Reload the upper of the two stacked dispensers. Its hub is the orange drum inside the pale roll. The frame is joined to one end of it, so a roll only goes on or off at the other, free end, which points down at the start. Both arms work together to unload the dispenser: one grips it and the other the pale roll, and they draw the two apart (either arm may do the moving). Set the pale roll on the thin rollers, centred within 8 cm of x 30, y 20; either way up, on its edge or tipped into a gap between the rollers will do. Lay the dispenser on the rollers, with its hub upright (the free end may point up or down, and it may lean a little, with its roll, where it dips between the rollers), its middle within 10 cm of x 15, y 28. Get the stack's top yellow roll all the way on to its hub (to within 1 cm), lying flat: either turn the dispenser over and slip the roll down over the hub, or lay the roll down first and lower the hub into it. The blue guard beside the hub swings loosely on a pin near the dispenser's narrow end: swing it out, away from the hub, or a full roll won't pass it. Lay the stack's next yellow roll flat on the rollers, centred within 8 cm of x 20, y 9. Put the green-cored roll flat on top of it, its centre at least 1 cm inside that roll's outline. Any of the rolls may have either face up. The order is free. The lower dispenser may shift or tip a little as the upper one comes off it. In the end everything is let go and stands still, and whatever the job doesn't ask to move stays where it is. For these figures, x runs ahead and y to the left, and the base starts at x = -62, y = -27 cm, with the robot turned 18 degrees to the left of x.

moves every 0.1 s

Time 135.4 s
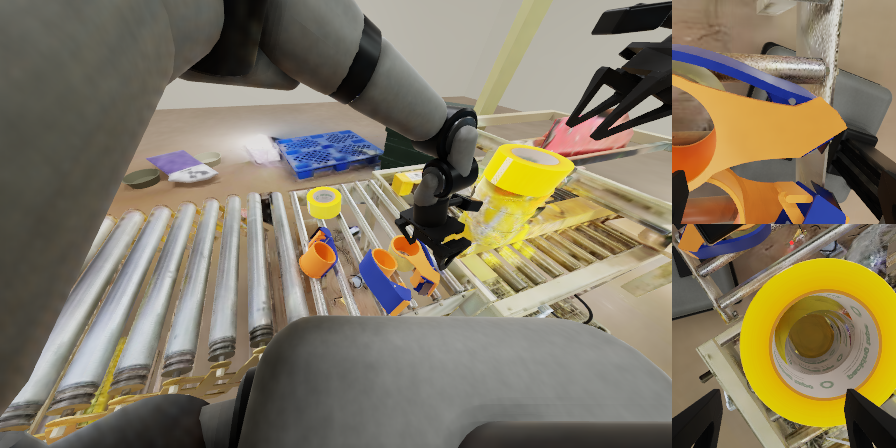C544 R600523332467594510526499597060e610497238 L551583314524596486534478408089e478492293

R499505498 L500503502
R499506498 L499502504
R500506498 L499502504
R500505498 L499502503
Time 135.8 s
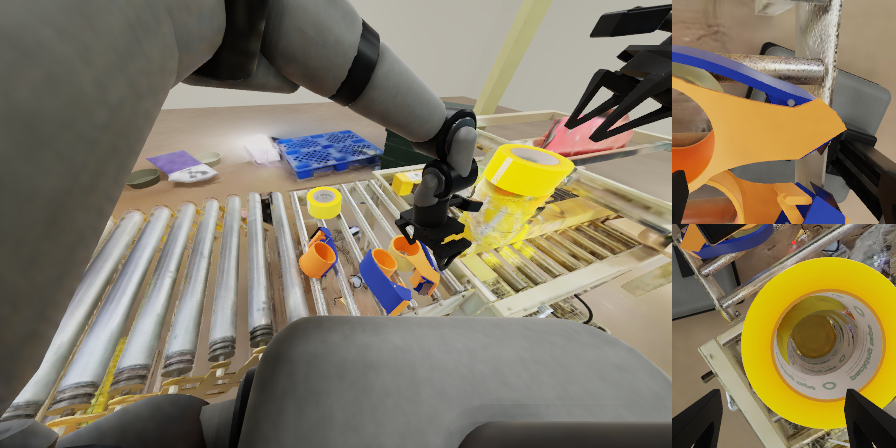C544 R600524332467594509525500597060e611497239 L551583314524596486533478408089e478493294

R499503499 L500502503
L500501502
L500501502
hold
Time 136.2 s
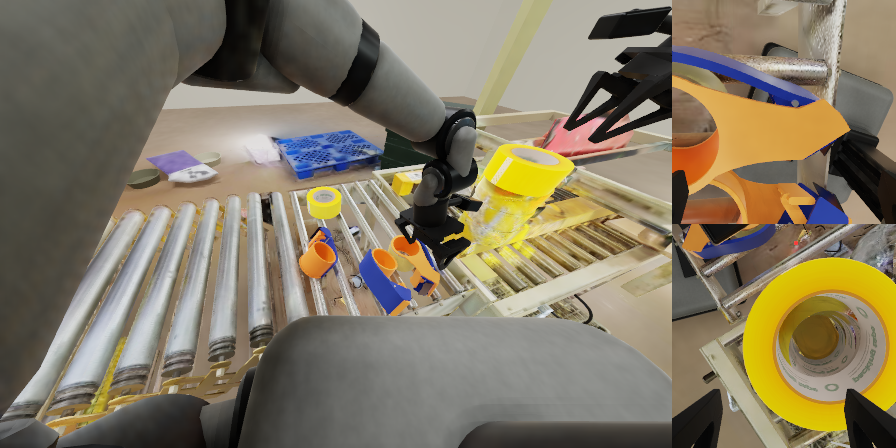C544 R600525332467594508525500597060e611497239 L551583314524596486534479408089e478493294

hold
hold
hold
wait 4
Le507492491
